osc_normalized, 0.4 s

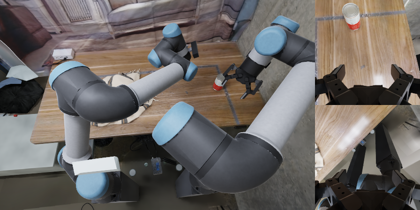R 302 -365 357, -24 33 -91, -72 -69 -6, 85. L 533 -243 228, -8 -43 -90, -99 9 4, 85. Camera -86 -14 967, 49 -3 -87, -8 -100 -1

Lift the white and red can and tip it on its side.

[-0.004, -0.001, -0.001, 0.006, 0.001, -0.003, -1.00, 0.188, -0.576, -0.204, -0.057, -0.021, -0.118, -1.00]
